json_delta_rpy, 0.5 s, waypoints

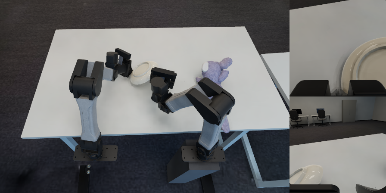R 386 -74 105, 97 -24 -10, -25 -97 -3, 72. L 483 107 12, 65 -58 -49, -61 -79 12, 6. Camera -184 33 846, 51 -1 -86, 1 -100 1

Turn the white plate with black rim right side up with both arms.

{"right": {"position": {"x": -0.8, "y": 20.5, "z": 5.9}, "rotation": {"roll": -2.6, "pitch": -0.9, "yaw": 12.5}, "grip": 1.00}, "left": {"position": {"x": -19.6, "y": -10.5, "z": -19.9}, "rotation": {"roll": -0.2, "pitch": 4.6, "yaw": -1.8}, "grip": 0.12}}
